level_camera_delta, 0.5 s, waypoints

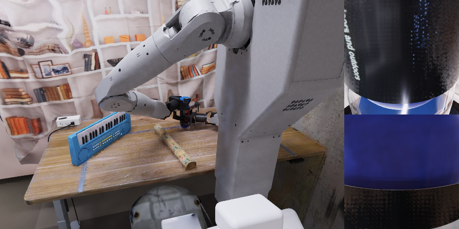R 59 600 1353, -99 0 16, 16 0 99, 65. L 77 480 1351, 65 -9 76, -76 0 65, 69. Camera 678, 0 40 92, 100 0 0

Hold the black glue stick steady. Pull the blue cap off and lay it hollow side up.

R501500500500500500485 L498479503500500500481
